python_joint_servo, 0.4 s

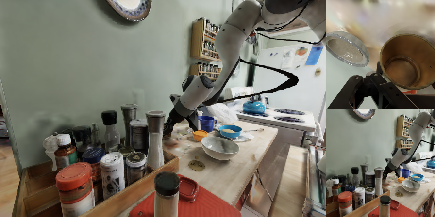R joints 10 33 10 -113 -122 167 93, 613 256 35, 63 9 -77, -53 77 -34, 65. Camera 132 689 293, 73 -65 -20, -66 -75 1
arm.servo_j([0.181, 0.572, 0.168, -1.980, -2.123, 2.921, 1.626])
arm.gripper.move(0.065)

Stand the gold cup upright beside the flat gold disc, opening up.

arm.servo_j([0.149, 0.539, 0.143, -2.052, -1.390, 3.064, 1.049])
arm.gripper.move(0.026)
